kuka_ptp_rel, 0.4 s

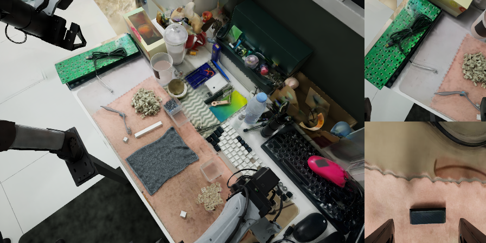R joints 5 114 79 -54 19 83, 369 -255 40, 4 -33 -94, -98 -20 3, 57. L joints 46 76 98 -85 5 12, 200 417 308, 38 26 -89, 55 -84 -1, 98. Camera 225 -132 785, 20 31 -93, 84 -55 0

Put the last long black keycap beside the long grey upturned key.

R: PTP_REL {A1 -0.02, A2 -0.26, A3 -3.56, A4 4.74, A5 0.01, A6 -0.27}
R: GRIP(58.3)
